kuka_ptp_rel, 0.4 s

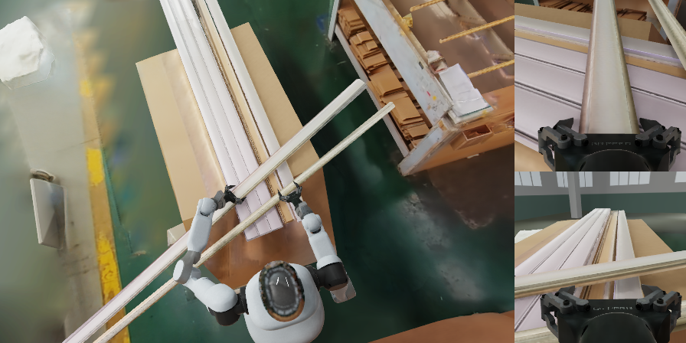R joints -82 77 29 114 9 -26 -7, 535 -209 143, 94 17 -31, 18 -98 0, 102. L joints 31 -55 15 -73 -21 27 43, 605 50 58, 36 -68 -64, -89 -46 -1, 102. Camera -1 15 1750, 38 -5 -92, -28 -96 -6

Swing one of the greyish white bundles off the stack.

L: PTP_REL {A1 -0.40, A2 -0.15, A3 0.02, A4 0.24, A5 0.02, A6 0.24, A7 0.22}
